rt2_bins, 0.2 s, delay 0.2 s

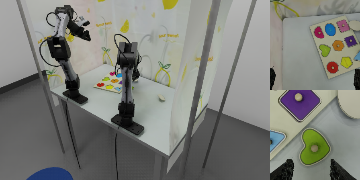R 322 0 77, 22 36 -91, 85 -53 0, 44. L 217 306 356, 65 -7 -76, -11 -99 0, 93. Camera -633 -763 787, 67 51 -54, 60 -80 0

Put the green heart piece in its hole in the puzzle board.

0 131 130 120 128 128 128 137 128 128 128 128 128 128 1
